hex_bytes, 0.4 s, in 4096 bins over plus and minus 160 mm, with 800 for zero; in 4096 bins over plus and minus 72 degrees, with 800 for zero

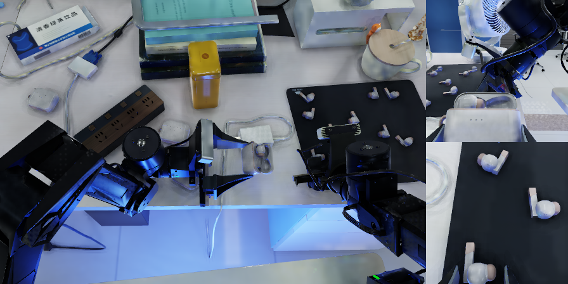R 243 672 289, -11 71 69, 99 0 16, 35. L 76 602 255, 100 -4 2, 2 -1 -100, 59. Camera 688, 2 90 44, 100 -3 0

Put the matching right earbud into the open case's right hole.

7FA8048047FB7F77FECF6800800800800800800C8F
